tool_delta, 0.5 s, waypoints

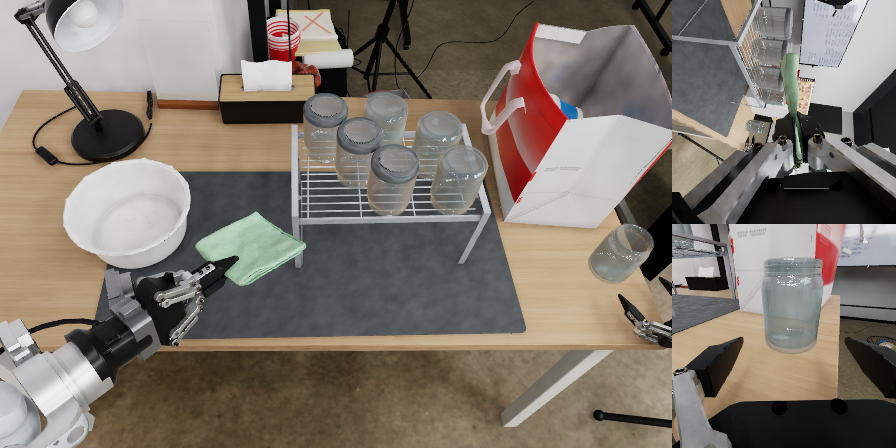R 607 819 461, -39 7 92, 92 0 39, 100. L -103 531 319, 66 16 73, -3 -97 24, 6. Camera 857, 3 81 58, 100 -4 0

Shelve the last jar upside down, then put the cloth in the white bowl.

R501501568499499500501 L500500500500500500494
